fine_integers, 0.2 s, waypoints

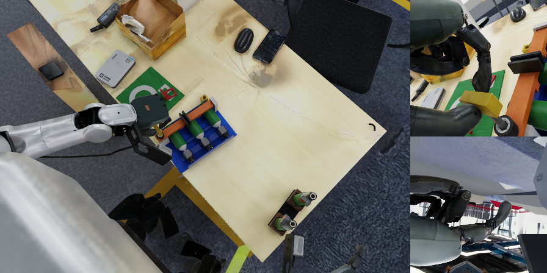R 323 -330 174, 55 -15 -82, 81 -14 57, 97, tips 24 51 126, -1 198 134, -23 94 76, -48 99 82, -69 120 74. L 292 239 110, 0 1 -100, -97 25 0, 9, tips 20 -67 81, 8 -126 132, -18 -102 65, -33 -120 76, -54 -128 64. Camera 180 -41 901, 23 20 -95, 66 -75 0
32327,-32999,17353,20075,16599,4712,9698,2357,5103,12625,-57,19840,13376,-2262,9405,7602,-4753,9881,8237,-6899,12046,7421,29175,23919,11047,-19160,24824,161,851,2028,-6689,8119,791,-12552,13233,-1787,-10151,6540,-3289,-11995,7584,-5414,-12810,6393

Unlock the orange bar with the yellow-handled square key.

32327,-32999,17353,20075,16599,4712,9700,2357,5103,12625,-57,19842,13375,-2262,9405,7602,-4753,9881,8237,-6899,12046,7421,28967,23659,11040,-21842,22622,50,0,2025,-6675,8113,794,-12574,13249,-1787,-10151,6540,-3289,-11995,7584,-5414,-12810,6393
